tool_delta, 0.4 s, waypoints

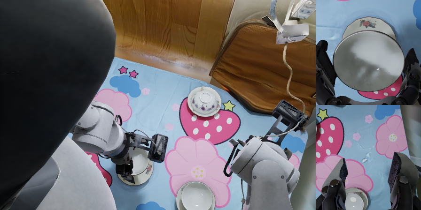R 279 750 240, 37 82 44, 77 0 -64, 65. L -61 872 238, 33 94 -6, -18 0 -98, 102. Camera 950, 0 90 43, 100 0 0

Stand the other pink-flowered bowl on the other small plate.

R500500500500500500501 L490500527499500500490
